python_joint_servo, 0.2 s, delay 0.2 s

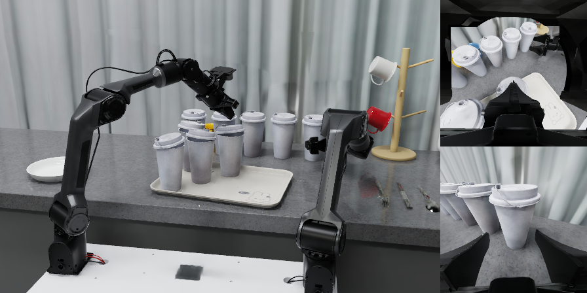R joints -15 120 -84 -76 -47 61, 571 -313 72, 85 48 -24, 49 -87 -2, 89. L joints -38 106 -110 -5 48 2, 408 -30 201, 57 -46 -68, -62 -78 1, 0. Camera -910 -228 513, 94 16 -30, 17 -99 0
right.servo_j([-0.255, 2.103, -1.458, -1.322, -0.814, 1.073])
right.gripper.move(0.089)
left.servo_j([-0.658, 1.844, -1.921, -0.082, 0.831, 0.032])
left.gripper.move(0.000)

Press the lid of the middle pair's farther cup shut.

right.servo_j([-0.323, 1.789, -1.008, -1.386, -0.967, 0.965])
right.gripper.move(0.090)
